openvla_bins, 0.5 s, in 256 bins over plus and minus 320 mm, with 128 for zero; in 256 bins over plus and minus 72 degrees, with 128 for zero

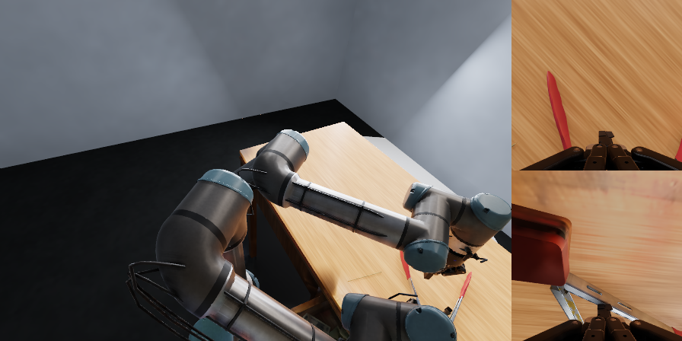R 457 400 701, 50 39 77, -51 -58 63, 0. L 510 307 791, 0 73 68, 94 24 -25, 0. Camera 804, 0 -73 -68

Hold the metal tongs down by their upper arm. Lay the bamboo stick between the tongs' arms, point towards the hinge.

128 128 128 128 128 128 0 112 120 123 128 96 98 105
